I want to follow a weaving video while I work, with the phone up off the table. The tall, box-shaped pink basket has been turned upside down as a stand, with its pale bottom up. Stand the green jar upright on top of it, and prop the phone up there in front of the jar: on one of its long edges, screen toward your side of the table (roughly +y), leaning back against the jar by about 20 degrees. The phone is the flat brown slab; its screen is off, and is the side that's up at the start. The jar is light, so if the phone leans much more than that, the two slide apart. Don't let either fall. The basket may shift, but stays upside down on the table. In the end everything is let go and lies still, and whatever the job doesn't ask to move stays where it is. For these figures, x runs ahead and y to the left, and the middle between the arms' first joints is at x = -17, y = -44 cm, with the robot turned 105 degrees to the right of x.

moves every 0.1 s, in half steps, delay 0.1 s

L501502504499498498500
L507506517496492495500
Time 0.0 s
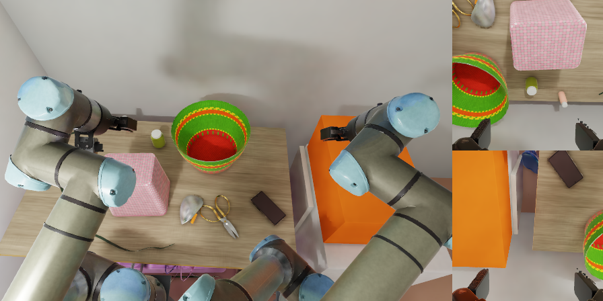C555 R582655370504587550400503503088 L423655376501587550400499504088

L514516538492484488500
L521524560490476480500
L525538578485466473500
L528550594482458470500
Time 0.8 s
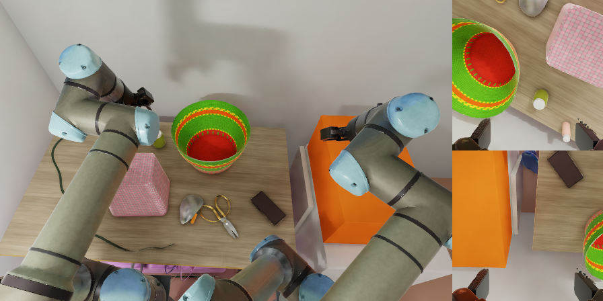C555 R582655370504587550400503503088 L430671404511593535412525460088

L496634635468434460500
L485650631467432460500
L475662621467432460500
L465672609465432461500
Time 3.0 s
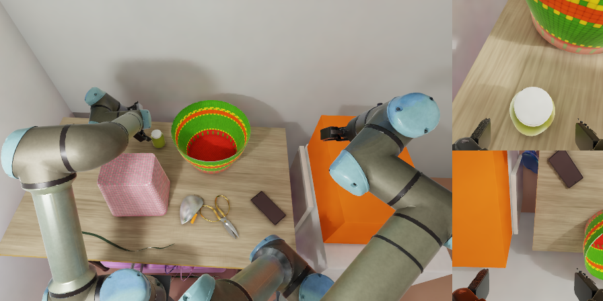C555 R582655370504587550400503503088 L415761453548587512524500403088

L516528503
L516528503
L518528503
L518528503
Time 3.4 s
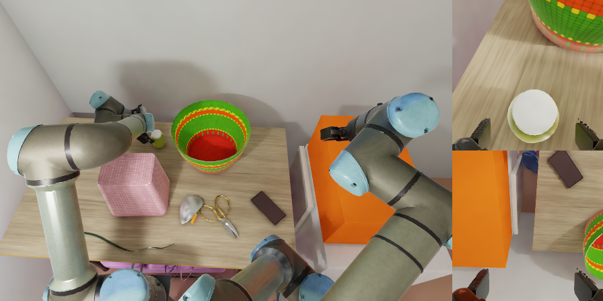C555 R582655370504587550400503503088 L417765453548587512524500403088

L518526503
L516528503
L516528503
L511518501
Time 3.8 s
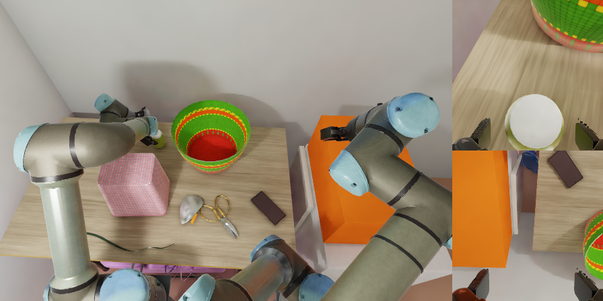C555 R582655370504587550400503503088 L420770454548587512524500403088

L509514501
L509514501
L509514501
L507510502
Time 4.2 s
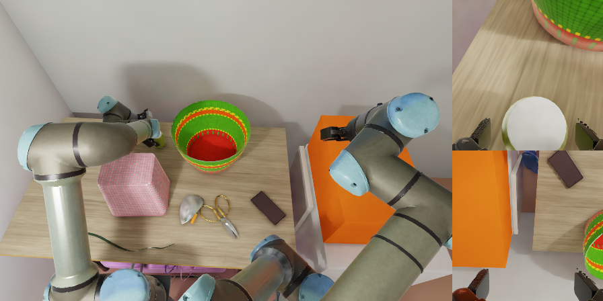C555 R582655370504587550400503503088 L422773454548587512524500403088

L504506501500500500460
L502504499500500500460
L502500499500500500460
L502500499500500500460
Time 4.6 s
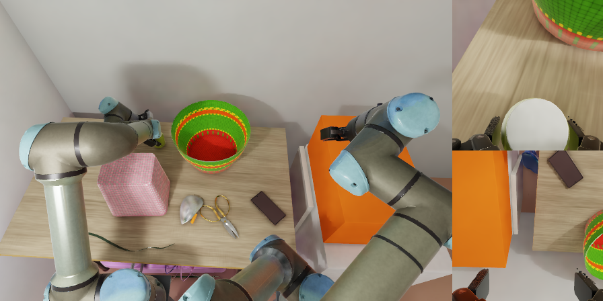C555 R582655370504587550400503503088 L422774454548587512524500403066

L502500499500500500460
L502500499500500500460
L502500499500500500460
hold
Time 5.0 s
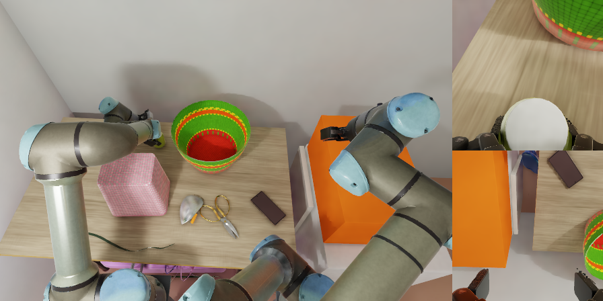C555 R582655370504587550400503503088 L422774454548587512524500403061

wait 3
L496492501
L492482502
L489474504
L485470507
L485470505
L485470505
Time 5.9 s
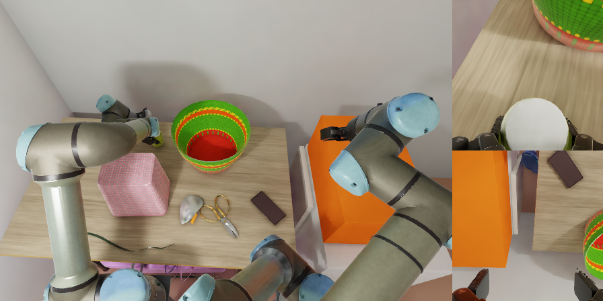C555 R582655370504587550400503503088 L420771454548587511524500403061

L487468506
L487470506
L491478505
L495488504
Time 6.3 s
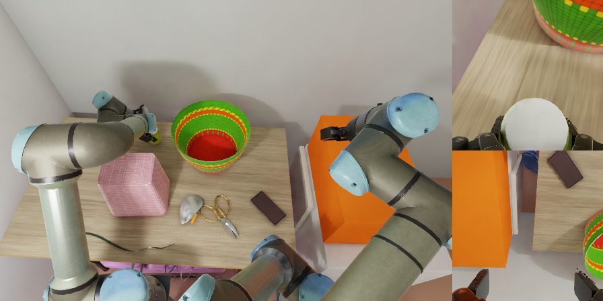C555 R582655370504587550400503503088 L418767455548587511524500403061

L499492504
L499494503
L499496503
hold
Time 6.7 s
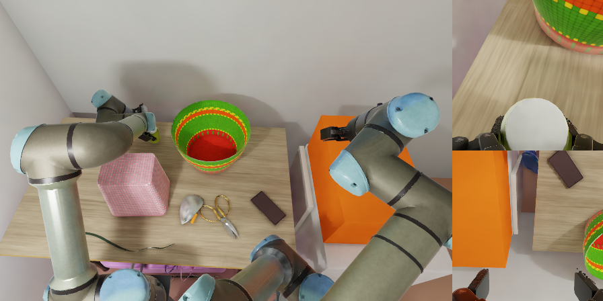C555 R582655370504587550400503503088 L418766455548587512524500403061

hold
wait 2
L499480490499502498490
L493432464501506496490
L487366425503510491490
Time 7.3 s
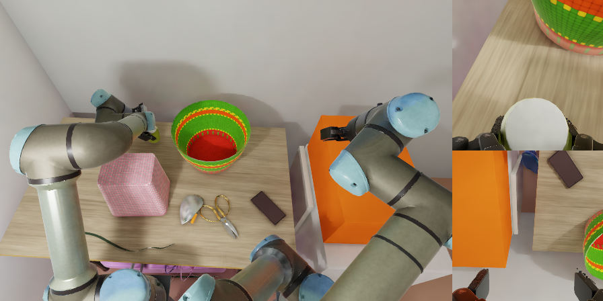C555 R582655370504587550400503503088 L418765455549587512523500403061

L485316385508514485490
L488292355509516481490
L494298340510516480490
L501322343511514482490
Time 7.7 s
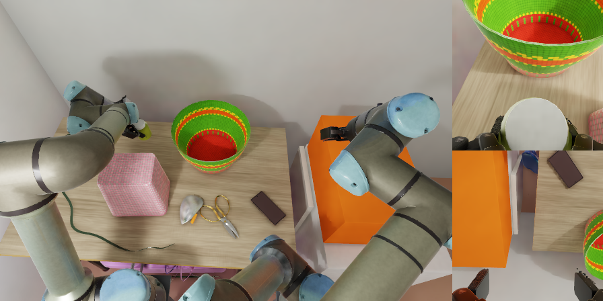C555 R582655370504587550400503503088 L415735437557582510515502401061

L507364363510510486490
L507416410508506491490
L504466459
L501494489
